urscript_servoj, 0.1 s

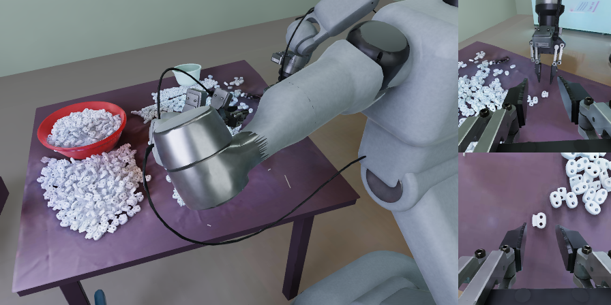R joints 39 77 -102 87 69 -22 -30, 428 84 57, -6 33 -94, 98 20 1, 34. L joints 133 -13 -70 -109 -60 -17 45, 361 240 204, 45 -83 -34, -88 -47 0, 32. Camera -405 691 784, 68 -37 -64, -47 -88 0
servoj([0.6779, 1.3512, -1.7830, 1.5102, 1.2079, -0.3806, -0.5255]) # right
rq_move(168) # right
servoj([2.3291, -0.2190, -1.2222, -1.9040, -1.0394, -0.2981, 0.7850]) # left
rq_move(172) # left

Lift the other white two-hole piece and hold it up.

servoj([0.6528, 1.3438, -1.7620, 1.5074, 1.1951, -0.3926, -0.5207]) # right
rq_move(166) # right
